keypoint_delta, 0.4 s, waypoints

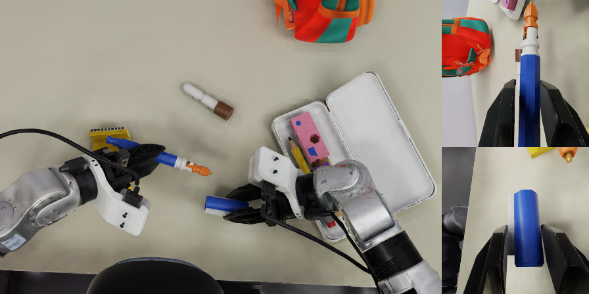R 17 873 165, -89 45 -6, 11 34 94, 25. L -88 827 228, 75 49 44, -28 84 -47, 16. Camera 913, 0 96 28, 100 0 0

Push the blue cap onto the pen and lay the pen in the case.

R525501519486468537483460485 L502499510500498499493526484
